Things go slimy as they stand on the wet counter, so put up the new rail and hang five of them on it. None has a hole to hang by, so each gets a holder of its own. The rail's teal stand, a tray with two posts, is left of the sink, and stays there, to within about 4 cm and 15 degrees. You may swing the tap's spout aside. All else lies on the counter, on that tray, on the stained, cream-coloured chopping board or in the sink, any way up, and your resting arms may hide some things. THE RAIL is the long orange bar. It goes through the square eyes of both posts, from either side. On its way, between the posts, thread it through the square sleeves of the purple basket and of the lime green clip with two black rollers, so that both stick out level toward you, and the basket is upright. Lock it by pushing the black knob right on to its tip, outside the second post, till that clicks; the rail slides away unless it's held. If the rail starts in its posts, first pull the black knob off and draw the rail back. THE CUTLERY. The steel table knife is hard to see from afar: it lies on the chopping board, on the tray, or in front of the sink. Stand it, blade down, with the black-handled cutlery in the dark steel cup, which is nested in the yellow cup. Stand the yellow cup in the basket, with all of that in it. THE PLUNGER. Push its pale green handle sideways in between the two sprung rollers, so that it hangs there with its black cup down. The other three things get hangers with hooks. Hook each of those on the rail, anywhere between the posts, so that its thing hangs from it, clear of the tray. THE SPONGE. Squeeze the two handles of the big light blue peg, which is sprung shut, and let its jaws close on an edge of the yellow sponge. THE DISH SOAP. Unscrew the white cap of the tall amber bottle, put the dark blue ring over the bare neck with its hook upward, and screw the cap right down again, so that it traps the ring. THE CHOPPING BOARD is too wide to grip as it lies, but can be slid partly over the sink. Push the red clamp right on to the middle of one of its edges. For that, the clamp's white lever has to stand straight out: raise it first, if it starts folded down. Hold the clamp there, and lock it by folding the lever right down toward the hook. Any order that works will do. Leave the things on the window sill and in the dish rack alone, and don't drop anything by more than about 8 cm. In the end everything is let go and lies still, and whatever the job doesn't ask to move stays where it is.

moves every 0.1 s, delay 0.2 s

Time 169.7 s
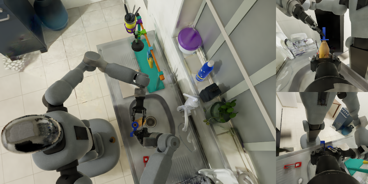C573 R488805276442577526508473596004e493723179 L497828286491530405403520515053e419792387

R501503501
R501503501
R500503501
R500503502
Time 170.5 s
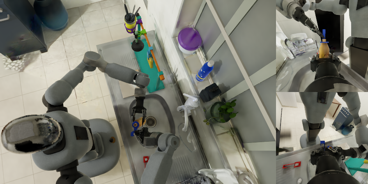C573 R489808277442577526508473596004e494724180 L497828286491531405403520515053e419792387

R500503501
hold
R499501500 L499498499
R499500499 L499498499
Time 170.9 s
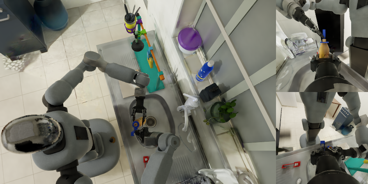C573 R489808277442577527508473596004e495725180 L497828286492531405403520515053e419792387

L499498499
R499499499 L499498499
hold
R499499499
hold
R499499499
hold
R499499499
hold
hold
R500500500
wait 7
R500500500500500500516
R500500500500500500516
R500499501500500500513
R501498501
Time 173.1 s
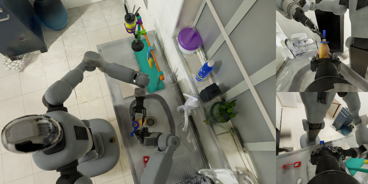C573 R489808277442577526508473596011e494724180 L497828286491530405403520515053e419792387

R511484496
R521471491
R530484493500502488529
R532504494498504477529
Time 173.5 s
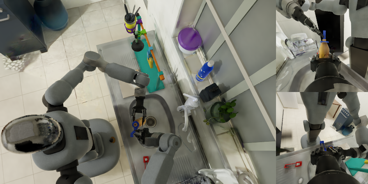C573 R491805275441577525508474596019e494723180 L497828286492530405403520515053e419792387

R523517493497503472520
R520527492496502469506
R519535487497497470500
R520539483498492470500
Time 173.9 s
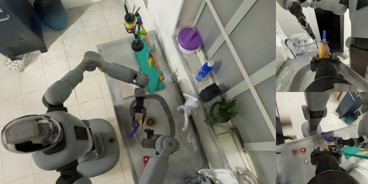C573 R506808272474593524505476597047e489718175 L497828286492530405403520515053e419792387

R522542479499487473500
R520543478500482476500
R520543478500478480500
R516541480498475483500
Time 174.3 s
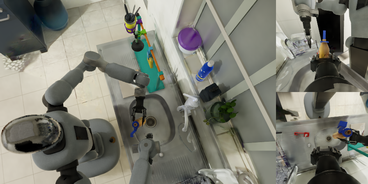C573 R519824264516596522480482596048e486719168 L497828286491530405403520515053e419792387

R516536483496473487500e497515488
R513532485494472490500
R517525485492472492500
R514523487490471495500
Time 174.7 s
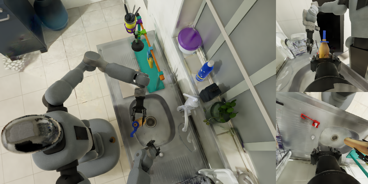C573 R529839258531591528440495580048e484727161 L497828286491530405403520515053e419792387

R514518487488472497500
R511515487486472499500e511475531
R511510486486472501500e511466541
R512507484485472502500
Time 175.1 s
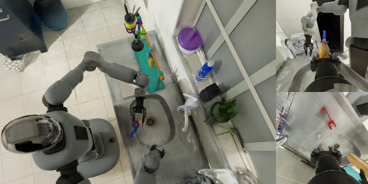C573 R533848253524593527411510545048e486727164 L497828286491530405403520515053e419792387

R511506482485473504500
R508504482485473506500
R509503481484473506500e508481552
R509503482484473506500e508486554
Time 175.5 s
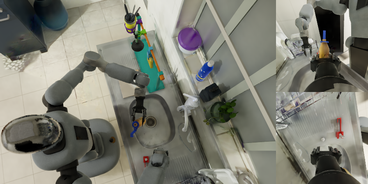C573 R535852247509599514400509501048e491716181 L497828286491530405403520515053e419792387

R507501489491485503500
R505500497498497500500
hold
hold
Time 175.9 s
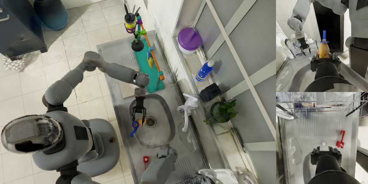C573 R537853242501600499404500471048e493712196 L497828286491530405403520515053e419792387

hold
R500511499
R500519498
R499517498
R500513499
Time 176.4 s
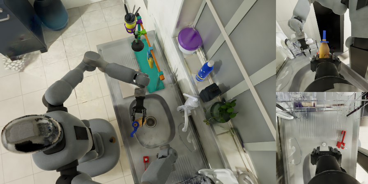C573 R538855241501600499404500471048e494713196 L497828286491530405403520515053e419792387

R501513500
R500512500499500500500
R501507500
R501506500
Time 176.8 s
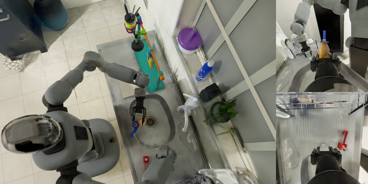C573 R537861241500600499404500471048e496717197 L497828286491530405403520515053e419792387

R501507501
R501507501
R501507501
R501507501
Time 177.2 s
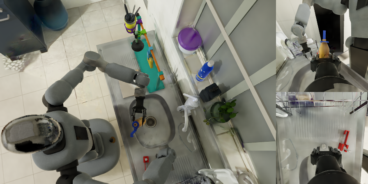C573 R537864240500600498404500471048e497719198 L497828286491530405403520515053e419792387

R500504501
R501501502500500500460
R502499502501500500460
R501499502501500500464
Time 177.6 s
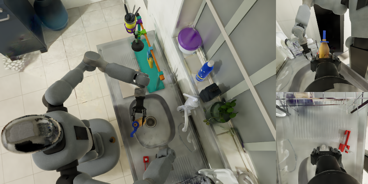C573 R537866240500600498404500472042e498721198 L497828286491530405403520515053e419792387

R500500501500500500476
R500500501500500500476
R500499501500500500476
hold
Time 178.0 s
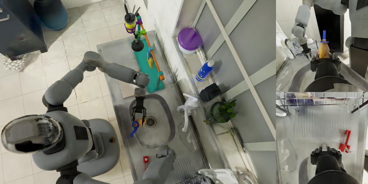C573 R537866241500600499404500472025e497720198 L497828286491530405403520515053e419792387

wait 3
R499481501
R498463502500499500490
R490452511502492496490
R478450518504485494490
R467450524505482494490
R466450525505481493490
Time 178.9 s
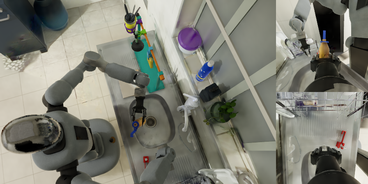C573 R535851243504600500407503464025e492710195 L497828286491530405403520515053e419792387

R465450526506480493490
R465450526506480493490
R465451526506480493490
R465451527506479493490
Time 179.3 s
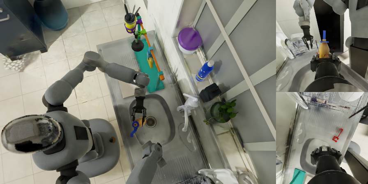C573 R522830254513599510421516441025e478695189 L497828286491530405403520515053e419792387

R464452526505479493490
R464453527504479492490e463480488
R463456530502480491490e465481495
R463459531501480490490
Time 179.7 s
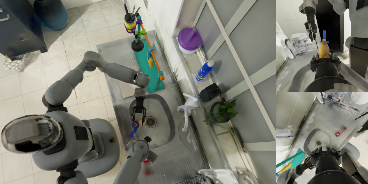C573 R509810265518596522444528422025e464685182 L497828286491530405403520515053e419792387

R461474535499482492490
R462488537497485493490
R479508526497492496490
R497521514
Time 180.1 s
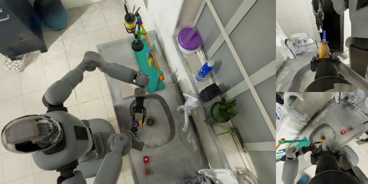C573 R494796279523593528470534411025e454678184 L497828286491530405403520515053e419792387

R501517504
R501506500
hold
hold
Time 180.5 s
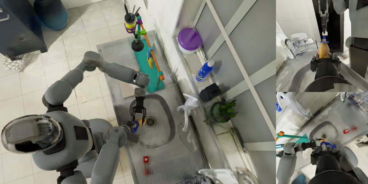C573 R491801284524593527475533409025e456677193 L497828286491530405403520515053e419792387

hold
R502504501
R503506502
R502506501
R502505501
R503506501e511507499
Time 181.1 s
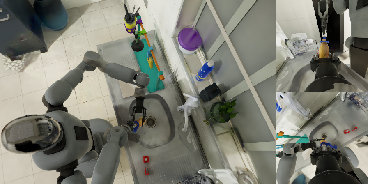C573 R492802285524593527475533409025e457677193 L497828286491530405403520515053e419792387

R503506501e512507498
R500506502
R500506503
R501505502
